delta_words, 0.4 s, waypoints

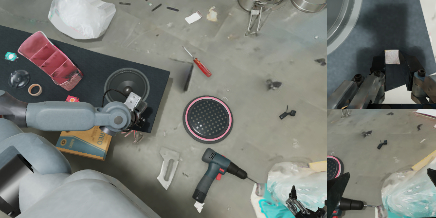R 458 825 12, 35 58 74, 90 1 -43, 101. L -98 1027 315, 17 95 26, 85 0 -53, 19. Camera 1039, 0 94 33, 100 0 0

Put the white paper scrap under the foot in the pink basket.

L left 15 up 47 away 4 tipaway 1 cw 1 close 12
